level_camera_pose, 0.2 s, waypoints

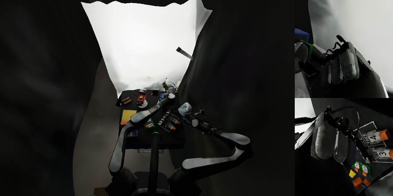R 295 1090 537, -1 100 0, 39 0 -92, 97, tips 26 133 65, 32 7 74, 20 72 4, 37 72 -9, 51 70 -22. L 130 1037 727, 2 100 7, 31 -8 95, 6, tips 28 -88 78, 25 -55 80, 14 -73 20, 29 -74 7, 44 -78 -6. Camera 1182, -1 84 54, 100 1 0
R574773384499600500539500408097t500500500i500500500m500500500r500500500l500500500 L533759432502600507531492595006t500500500i500500500m500500500r500500500l500500500

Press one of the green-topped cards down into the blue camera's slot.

L533759432503600506531494595000
